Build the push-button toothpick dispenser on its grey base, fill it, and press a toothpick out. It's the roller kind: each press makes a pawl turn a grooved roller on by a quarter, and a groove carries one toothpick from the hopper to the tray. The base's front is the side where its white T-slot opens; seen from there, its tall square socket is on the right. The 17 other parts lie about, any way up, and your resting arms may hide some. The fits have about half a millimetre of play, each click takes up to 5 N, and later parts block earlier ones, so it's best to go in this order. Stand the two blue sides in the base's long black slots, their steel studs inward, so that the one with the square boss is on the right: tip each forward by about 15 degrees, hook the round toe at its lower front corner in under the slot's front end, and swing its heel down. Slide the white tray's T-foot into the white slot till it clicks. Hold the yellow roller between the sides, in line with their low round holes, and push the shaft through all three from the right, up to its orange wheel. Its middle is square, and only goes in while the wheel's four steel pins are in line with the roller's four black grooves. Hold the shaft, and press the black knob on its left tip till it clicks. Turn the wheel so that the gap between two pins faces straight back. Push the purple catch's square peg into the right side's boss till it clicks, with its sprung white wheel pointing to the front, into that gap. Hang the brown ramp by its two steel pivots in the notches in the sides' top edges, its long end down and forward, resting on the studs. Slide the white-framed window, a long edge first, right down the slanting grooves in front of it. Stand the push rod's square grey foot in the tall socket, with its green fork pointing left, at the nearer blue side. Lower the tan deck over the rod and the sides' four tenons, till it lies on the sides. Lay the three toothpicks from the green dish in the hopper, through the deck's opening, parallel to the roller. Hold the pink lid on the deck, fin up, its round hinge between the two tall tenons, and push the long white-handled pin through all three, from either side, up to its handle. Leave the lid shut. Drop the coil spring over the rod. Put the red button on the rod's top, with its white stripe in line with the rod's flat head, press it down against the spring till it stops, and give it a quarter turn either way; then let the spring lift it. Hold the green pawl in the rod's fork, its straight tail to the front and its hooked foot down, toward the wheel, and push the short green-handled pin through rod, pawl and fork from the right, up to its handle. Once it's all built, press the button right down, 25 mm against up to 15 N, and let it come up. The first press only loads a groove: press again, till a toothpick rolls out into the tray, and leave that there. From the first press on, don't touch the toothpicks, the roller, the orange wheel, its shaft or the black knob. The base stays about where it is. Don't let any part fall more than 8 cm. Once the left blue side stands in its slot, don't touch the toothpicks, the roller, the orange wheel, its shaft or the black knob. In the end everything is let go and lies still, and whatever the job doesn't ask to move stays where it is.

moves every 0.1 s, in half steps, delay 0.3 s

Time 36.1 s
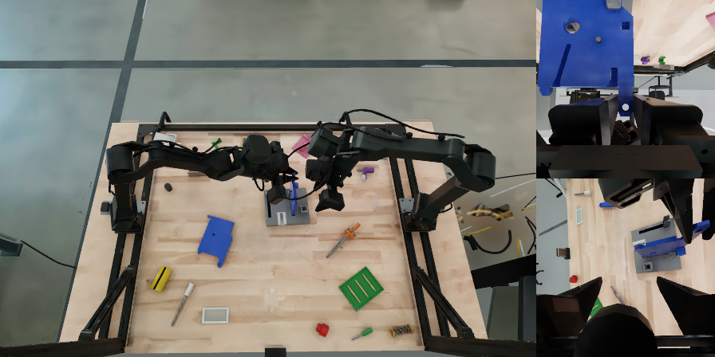C565 R541718332462586466504539592080 L528724355588548507492501600014

hold
L499506502
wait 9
L500502500500500500514
L500502500500500500510
L500502500500500500508
L500496500
hold
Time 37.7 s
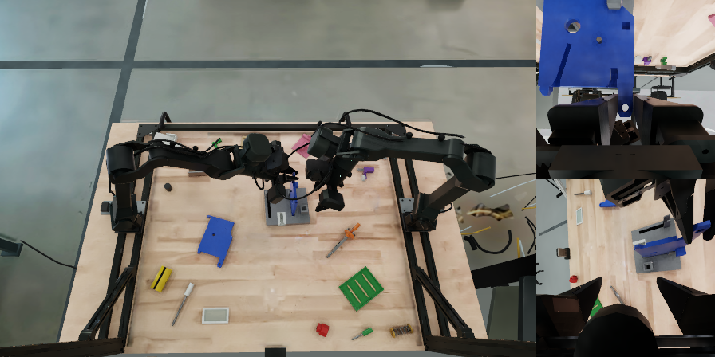C565 R541718332462586466504539592080 L528725355587548506493502600019

L500496500
L490494497
L484490499
L484488499
L485492500
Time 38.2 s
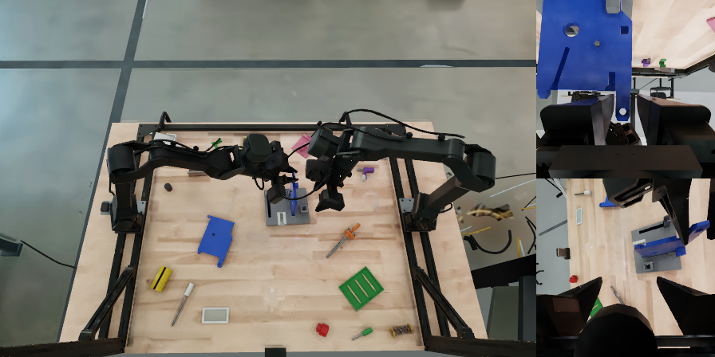C565 R541718332462586466504539592080 L528725355587548506492502600023

L488494499
L490494497
L492494500
L491494502
L490496499
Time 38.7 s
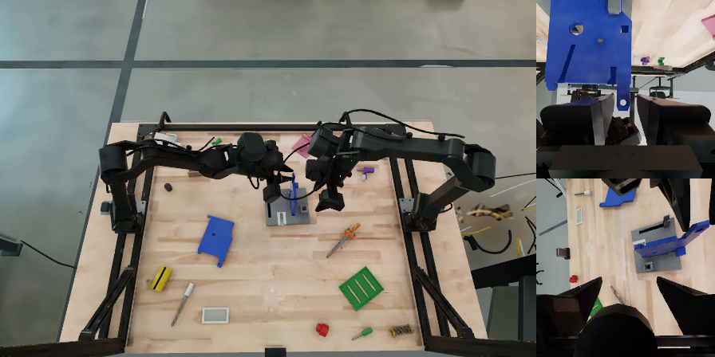C565 R541718332462586466504539592080 L524723355587548506492502600023

L492496500
L496496499
hold
hold
hold
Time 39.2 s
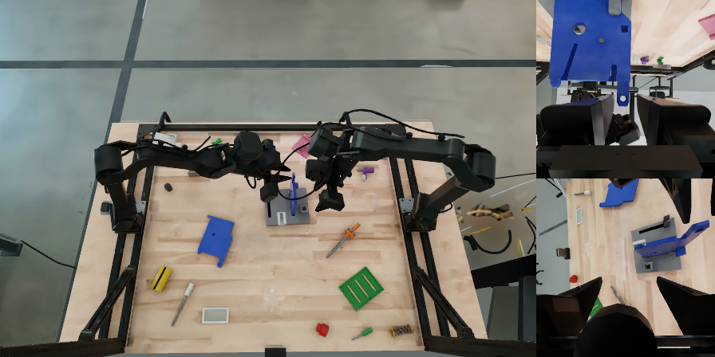C565 R541718332462586466504539592080 L522722355587548506492502600023

hold
L488490497500500500508
L479480494500500500508
L485486496500500500505
L494498498
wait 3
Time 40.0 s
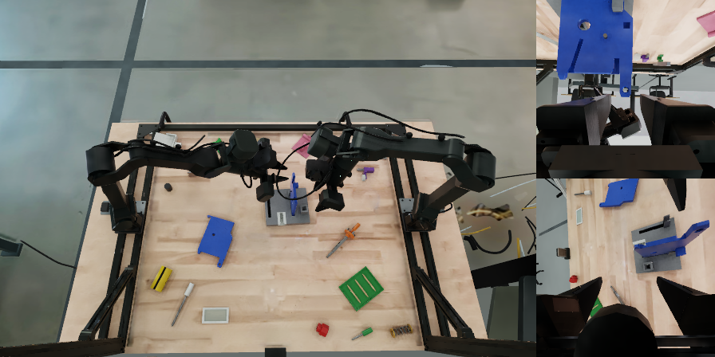C565 R541718332462586466504539592080 L520719354587548506492502600030

hold
L499502496501500502500
L500514477506504508500
L497528453512512518500
L493542429519520528500
L484550412526526534500
L471556398532532540500
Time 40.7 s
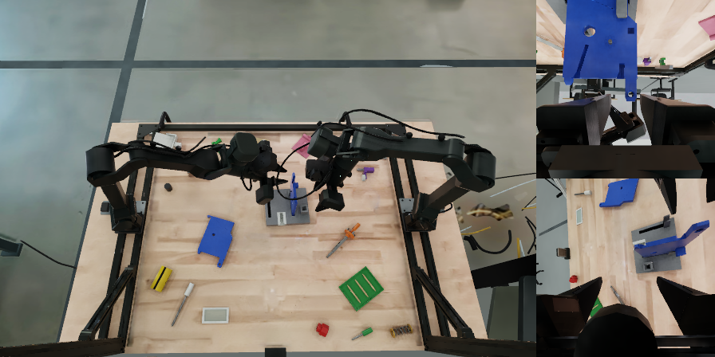C565 R541718332462586466504539592080 L519721351586551505494499600030

L457560394537538544500
L444556390543544548500
L428552394546550549500
L417542404551554548500
L410532416553558546500
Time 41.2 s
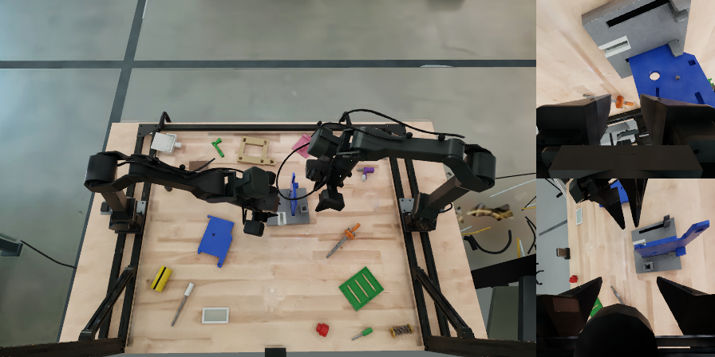C565 R541718332462586466504539592080 L513732330568573501521479596030

L408522428552560544500
L411512441549560541500
L416502457546556536500
L430496469541550531500
L444492478535542524500
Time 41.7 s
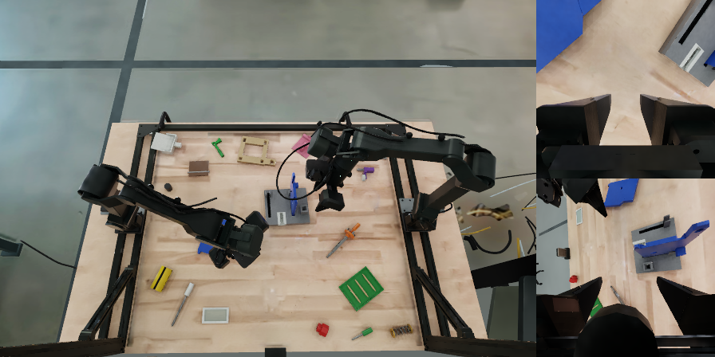C565 R541718332462586466504539592080 L490741306534593514577464553030

L460492487526532518500
L475494493516518511500
L490496497507508504500
hold
hold
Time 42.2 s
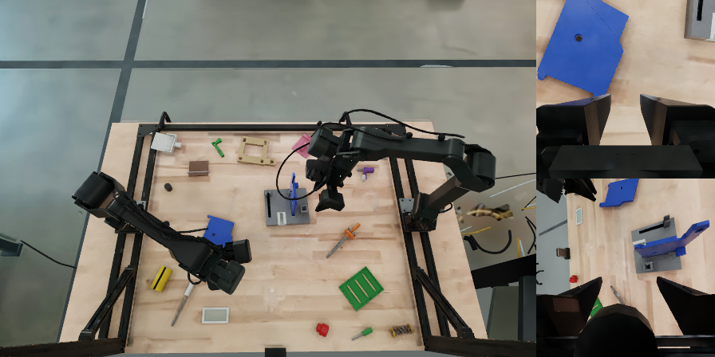C565 R541718332462586466504539592080 L476739301522593530596474512030

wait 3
L488526482514518510500
L464566450540556526500
L451578444549568533500
L469542470528538518500
L493510496507508504500
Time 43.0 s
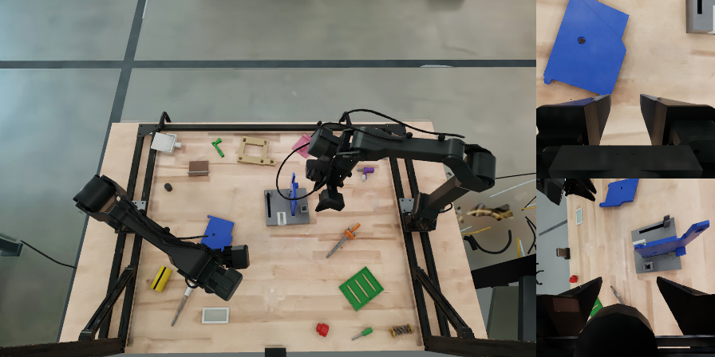C565 R541718332462586466504539592080 L473742298520591537598480497030

hold
hold
hold
R500492500
R502478501
